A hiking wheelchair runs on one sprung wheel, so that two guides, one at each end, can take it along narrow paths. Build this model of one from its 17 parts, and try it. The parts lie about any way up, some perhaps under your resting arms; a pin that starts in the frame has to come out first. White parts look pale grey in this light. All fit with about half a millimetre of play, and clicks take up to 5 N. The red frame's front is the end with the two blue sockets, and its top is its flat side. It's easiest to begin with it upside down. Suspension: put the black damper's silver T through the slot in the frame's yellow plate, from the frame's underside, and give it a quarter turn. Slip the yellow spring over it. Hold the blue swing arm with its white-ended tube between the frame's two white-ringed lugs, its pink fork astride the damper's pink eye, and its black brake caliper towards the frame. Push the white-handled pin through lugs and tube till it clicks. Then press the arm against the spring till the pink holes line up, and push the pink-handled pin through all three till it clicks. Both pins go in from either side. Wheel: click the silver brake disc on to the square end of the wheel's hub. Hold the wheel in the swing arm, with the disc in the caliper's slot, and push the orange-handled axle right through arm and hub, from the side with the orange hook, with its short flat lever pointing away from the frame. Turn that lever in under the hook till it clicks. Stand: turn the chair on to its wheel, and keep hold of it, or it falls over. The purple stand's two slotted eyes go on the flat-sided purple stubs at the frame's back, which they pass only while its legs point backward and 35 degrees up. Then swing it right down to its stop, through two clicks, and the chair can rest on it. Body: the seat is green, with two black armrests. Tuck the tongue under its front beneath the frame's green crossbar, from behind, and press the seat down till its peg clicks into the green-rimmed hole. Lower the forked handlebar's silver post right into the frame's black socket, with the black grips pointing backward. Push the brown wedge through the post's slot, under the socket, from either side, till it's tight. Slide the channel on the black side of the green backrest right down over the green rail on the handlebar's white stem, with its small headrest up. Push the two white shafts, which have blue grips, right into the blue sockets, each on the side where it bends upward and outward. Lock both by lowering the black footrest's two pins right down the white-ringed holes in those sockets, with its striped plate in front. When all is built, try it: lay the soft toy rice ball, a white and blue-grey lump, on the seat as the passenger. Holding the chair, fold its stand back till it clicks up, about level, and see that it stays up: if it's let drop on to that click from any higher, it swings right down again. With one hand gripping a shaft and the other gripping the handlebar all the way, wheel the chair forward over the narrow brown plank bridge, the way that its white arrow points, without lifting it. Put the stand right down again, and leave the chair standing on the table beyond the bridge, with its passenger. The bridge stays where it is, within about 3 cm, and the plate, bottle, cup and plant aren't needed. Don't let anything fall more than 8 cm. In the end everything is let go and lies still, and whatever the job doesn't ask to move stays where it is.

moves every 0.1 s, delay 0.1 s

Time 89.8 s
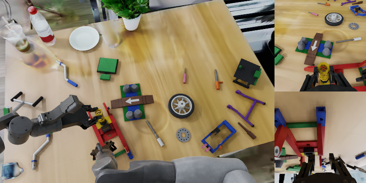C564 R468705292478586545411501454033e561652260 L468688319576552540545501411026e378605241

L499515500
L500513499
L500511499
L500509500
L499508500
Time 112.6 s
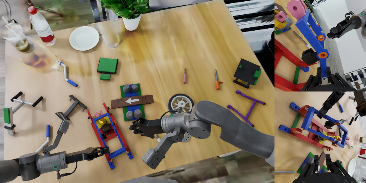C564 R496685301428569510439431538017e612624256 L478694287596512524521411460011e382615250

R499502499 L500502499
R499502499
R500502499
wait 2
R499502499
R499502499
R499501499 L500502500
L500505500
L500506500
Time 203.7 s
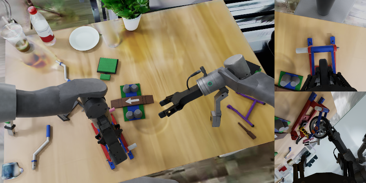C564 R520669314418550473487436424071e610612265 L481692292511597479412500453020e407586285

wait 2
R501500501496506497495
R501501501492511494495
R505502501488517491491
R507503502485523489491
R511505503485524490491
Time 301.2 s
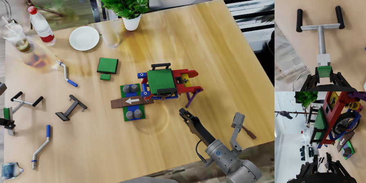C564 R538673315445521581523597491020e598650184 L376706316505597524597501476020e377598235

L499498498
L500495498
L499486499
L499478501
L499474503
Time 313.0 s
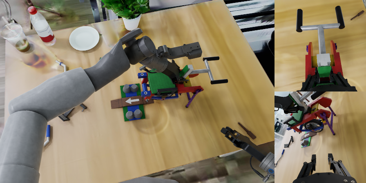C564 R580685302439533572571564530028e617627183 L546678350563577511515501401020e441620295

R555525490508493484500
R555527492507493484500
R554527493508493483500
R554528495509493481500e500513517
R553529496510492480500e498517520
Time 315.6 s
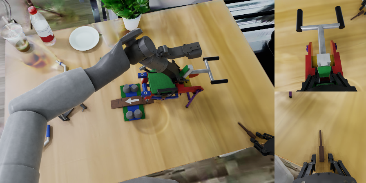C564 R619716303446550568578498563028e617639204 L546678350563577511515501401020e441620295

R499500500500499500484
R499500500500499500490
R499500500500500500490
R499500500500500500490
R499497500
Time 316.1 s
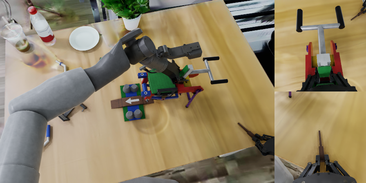C564 R619716303446550568578498563011e617639204 L546678350563577511515501401020e441620295

R499494500
R501485500
R501478501
R501475500
R500475499
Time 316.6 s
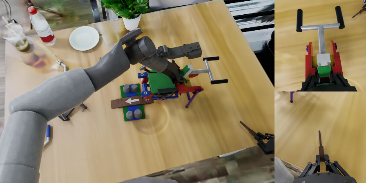C564 R619710304446550568578498562011e619636201 L546678350563577511515501401020e441620295

R500485499
R499495500
hold
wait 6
R490496503500505501490
R479493505500510503490
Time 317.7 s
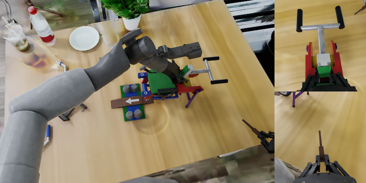C564 R618705304448550569579498561011e621632197 L546678350563577511515501401020e441620295

R458492504500510504490
R445491507500510504490
R438488507500508504490
R439487508500507504490
R439487509501507503490e480520487
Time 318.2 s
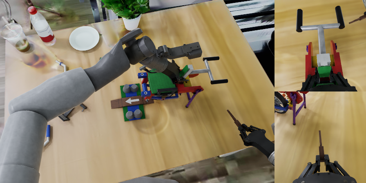C564 R597700310460547579589501545011e617632188 L546678350563577511515501401020e441620295

R438488510501507503490e476526490
R439487511501507505490
R440486512501506504490
R444487511501506504490
R447487511501506504490
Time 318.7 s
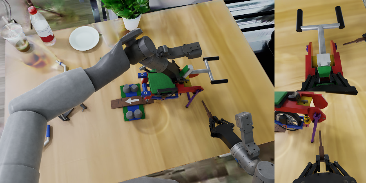C564 R569695317470546584595504531010e606644185 L546678350563577511515501401020e441620295

R453490510501506503490
R456490509501506504490e465527505
R463492508501507504490e464524503
R468492507501507504490
R478495504500506503490
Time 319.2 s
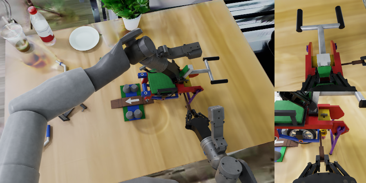C564 R549690322480544588598507519010e591656188 L546678350563577511515501401020e441620295

R486497502501506503490
R493498501501503502490
R495501499
R498502499
R498502499
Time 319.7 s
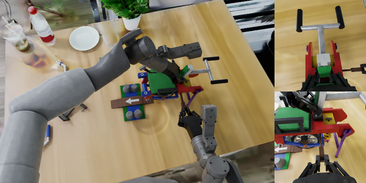C564 R545689323485542589599510512010e585659189 L546678350563577511515501401020e441620295

R498502499
R498502499
R498501500
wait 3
R499501503
R498502506
R499501505
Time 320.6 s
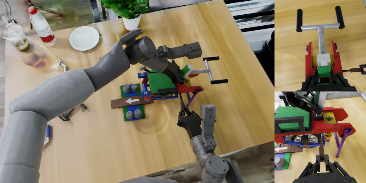C564 R544690324484542589599510513010e584659189 L546678350563577511515501401020e441620295

R499500504
R499501505499499500490
R499501505
R500499506
R499500506
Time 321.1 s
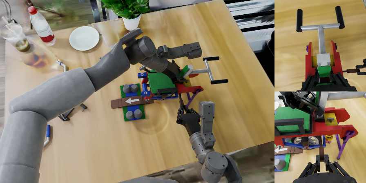C564 R544690326483543589599510513010e584661192 L546678350563577511515501401020e441620295

R499499505
R500500503
R500500501
hold
hold
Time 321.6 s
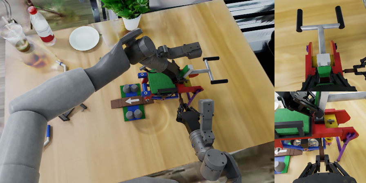C564 R544690328483543589599510513010e583661194 L546678350563577511515501401020e441620295

hold
R500499502
R499499504
R499500505
R499500505
R499500503
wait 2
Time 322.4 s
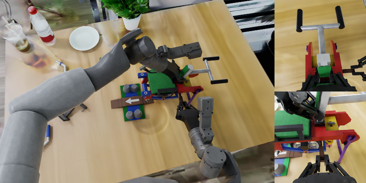C564 R543690330483543589599510513010e583662195 L546678351563577511515501401020e441620295

hold
R500500501
R500500503
R499500504
R499499504
R500499503
R500499503
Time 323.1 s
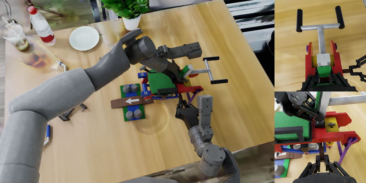C564 R543690331483543589599510513010e583662196 L546678351563577511515501401020e441620295

R499500503
R499500504
R500500502
hold
hold
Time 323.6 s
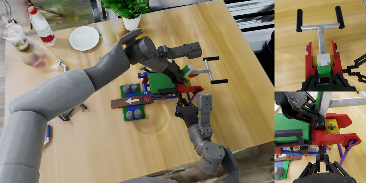C564 R543690333483543589599510513010e582663198 L546678351563577511515501401020e441620295

hold
R500500503
R499499507
R498499509
R498499509
R499499507
R499499505
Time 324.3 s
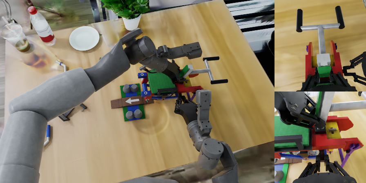C564 R543690336483543589599510513010e581664201 L546678351563577511515501401020e441620295

R499500503501500500514
R500500501501500500510
R500500500500500500507
hold
hold
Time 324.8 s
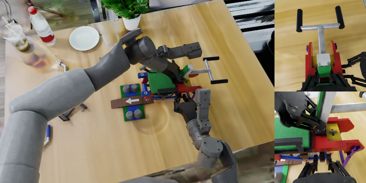C564 R542689337483542589599510514020e581664202 L546678351563577511515501401020e441620295

hold
R501503497
R501505494
R502507491
R502508491
R501506493
R500504495
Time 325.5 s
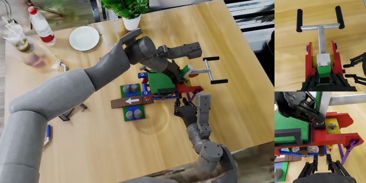C564 R543692334483542589599511513020e582663199 L546678351563577511515501401020e441620295

R500502497500499500480
R500501498500499500480
R501500499500500500491
hold
hold
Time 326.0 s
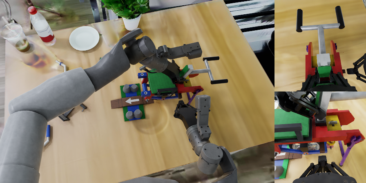C564 R542693333483543589598511514000e582663198 L546678351563577511515501401020e441620295

hold
R501499503
R500499506
R500500505
R500501505
R499501506
R498500506
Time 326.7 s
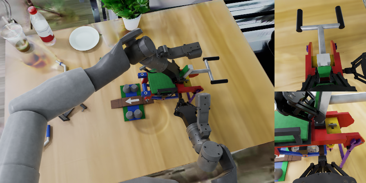C564 R543693335483542589598511514000e582663200 L546678351563577511515501401020e441620295

R498500505
R498500504
R498500504
R499500503
L501501498
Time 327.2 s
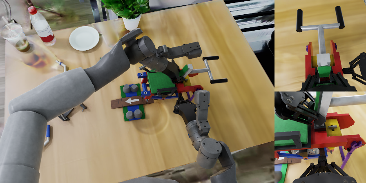C564 R542692337483543589598511514000e581664201 L546678351563577512516502401020e441620295

L501501497
L501501497
L501501497
L501501497
L501501497
L501501497
L501501497
L501501497
L501501497
L501501497
L501501497
R500501496 L501501497
R501501493 L501501497
R502499490 L501501497
R503497491 L500501497
R504494487 L500501497
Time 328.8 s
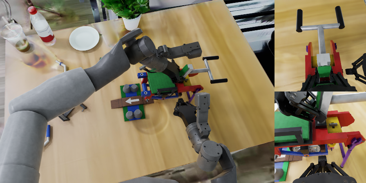C564 R542692334482543589598511514000e582663199 L546678351563577512516502401020e441620295

R506492482 L500501498
R506492481
R505493483
R503497490
R502500496
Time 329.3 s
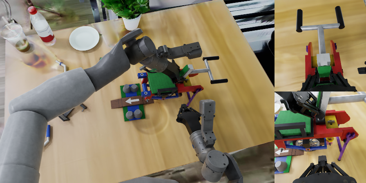C564 R543688327482542589598511514000e584661192 L546678351563577511516502401020e441620295

hold
hold
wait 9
L500501498499500500518
L500501498499500500518
L500500499499500500515
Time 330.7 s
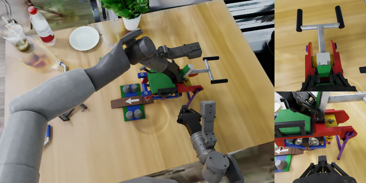C564 R544688326483543589598511514000e584660191 L546679351563577511516502401028e441620295

L501497500
L502497499
L502496499
L502496499
L498492499
L495489498
L489481498
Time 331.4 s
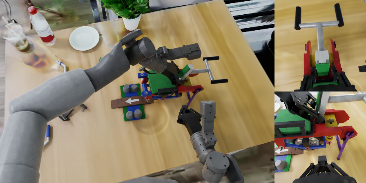C564 R544688326483543589598511514000e584660191 L545679350562578511516501401037e440620295

L486475497
L486474498
L488477498
L494485499
L499492500
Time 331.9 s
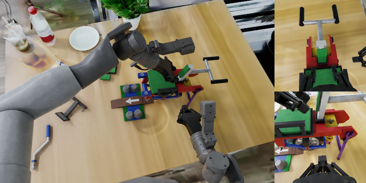C564 R544688326483543589598511514000e584660191 L538671349562578511516501401037e434617295

L501495499
L501495499
L501495499
L501497500
hold
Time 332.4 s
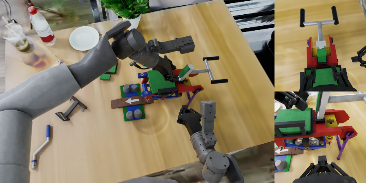C564 R544688326483543589598511514000e585660191 L538669349562577511516501401037e433616295

hold
hold
R502490501505498499500 L494493499500500500525
R505481501509496498500 L489488498500500500525
R510468501510495497500 L474484500500490501515
R513458503511494496500 L462484501499481502500
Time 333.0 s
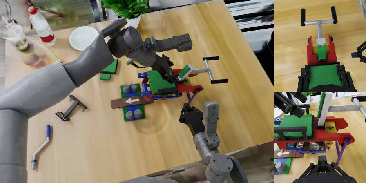C564 R545682326480535591598508518000e588658190 L534666349562578513519501402060e430616294

R513457504511495497500 L454494502498476502500
R513463503510495497500 L451503503497474501500
R508475502509495497500 L450513503496475501500
R506486502508496497500e505496498 L450519506497476502500e476512480
R502496501504498499500e500499498 L449524509498477503500
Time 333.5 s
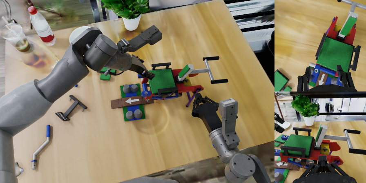C564 R551665328474520594596498527000e597653189 L512665352550580532557498418061e417626286

R502501501 L453527508498478502500
L455531508498479501500
L457533508498480501500e484501486
L457536509497480502500e485496491
L455537511497480504500
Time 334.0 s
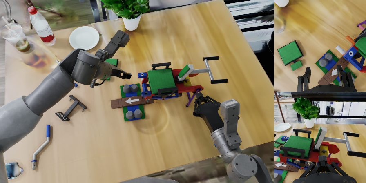C564 R551664328472517595596496529000e597653189 L486680359529583547587498450061e409633277

L461540510497478503500
L463543509497477502500
L474541508497482501500
L479539508498486501500
L488530506499493501500
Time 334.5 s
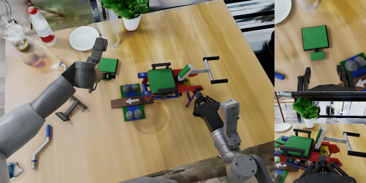C564 R551664328472517595596496529000e597653189 L468698365508586550598501482061e410637274

L495524503
L499512502
L500505500
hold
hold
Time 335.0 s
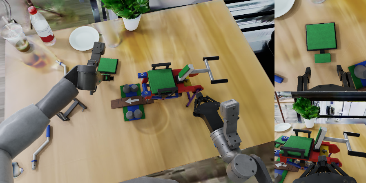C564 R551664328472517595596496529000e597653189 L465707368505586550599501489061e413639274

hold
L501511505
L501520511
L500524513
L500524514
L500516509
L500507504
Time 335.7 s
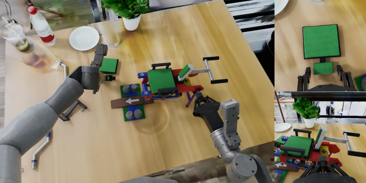C564 R551664328472517595596496529000e597653189 L466717373505586550599501488061e418641277

L500501502500500500460
L500500501500500500460
L500500501500500500460
L500500500500500500460
L500500500500500500460
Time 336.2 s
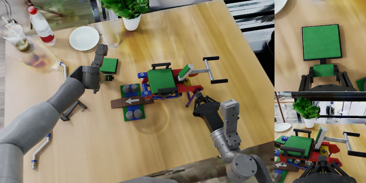C564 R551664328472517595596496529000e597653189 L466718374505587550599501489045e419641278

L500500500500500500460
L500497500
L500494500
L500486500
L499479501
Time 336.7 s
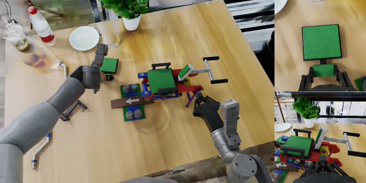C564 R551664328472517595596496529000e597653189 L466717373505587550599501488045e419640278

L500474502
L500473502
L500483502
L499493501e501503498
Le501504498
